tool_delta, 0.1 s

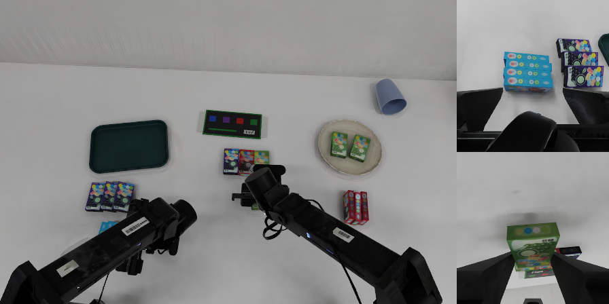R 97 843 334, -10 82 56, -99 -12 -1, 46. L -248 811 201, -63 76 18, 11 -15 98, 87. Camera 883, 1 88 48, 100 -1 0

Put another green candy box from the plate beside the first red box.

R499500501503498502494 L509494505498506501501
